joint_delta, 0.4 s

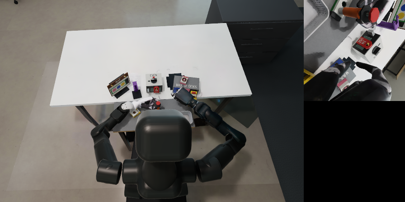R joints -37 -49 36 -21 -41 -1 10, 457 -112 176, 50 43 -75, 40 66 64, 9, tips 1 98 166, 0 131 176, -12 94 122, -29 102 125, -46 106 121. L joints -45 26 -52 24 -45 -5 -29, 424 -14 116, -58 -82 -1, 82 -58 2, 22, tips -2 107 157, -2 156 162, 11 110 106, 31 106 108, 49 108 108. Camera -92 20 1174, 46 0 -89, -2 -100 -1

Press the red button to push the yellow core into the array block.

R441591500547697487551497r500500500 L500500500500500500500478t500499500i500499500
